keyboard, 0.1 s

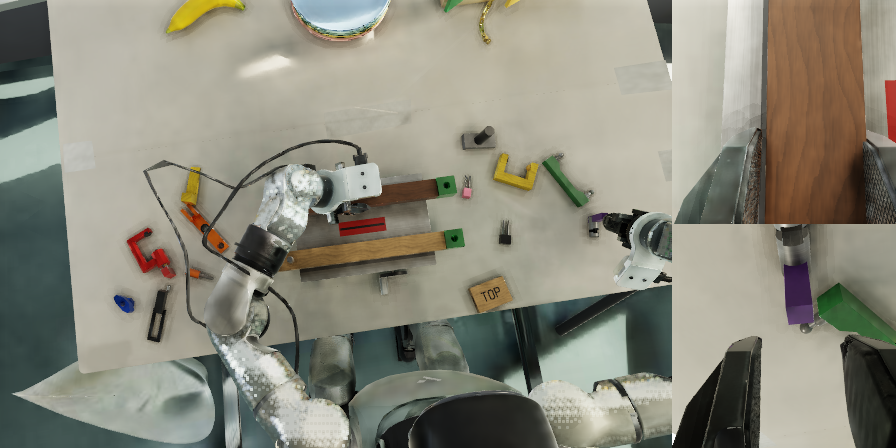R 473 753 125, 6 94 33, -98 0 19, 27. L 48 746 163, 64 76 9, 13 0 -99, 30. Camera 833, 0 99 16, 100 0 0

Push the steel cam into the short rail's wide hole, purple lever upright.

L> f2 x30
